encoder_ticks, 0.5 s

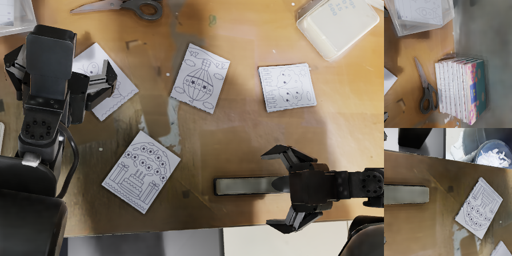R joints 40 -19 11 -155 58 29 94, 149 -111 64, 0 50 -87, 100 0 0, 107. L joints 21 12 11 -160 23 78 4, 363 225 132, 81 -12 -57, -15 -99 0, 107. Camera 147 200 706, 17 -27 -95, -4 -96 27
2505,1832,2175,285,2712,2373,3118,107,2291,2184,2168,230,2312,2938,2098,107

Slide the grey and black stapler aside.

2494,1780,2162,329,2640,2379,3050,69,2291,2184,2168,230,2312,2938,2098,107
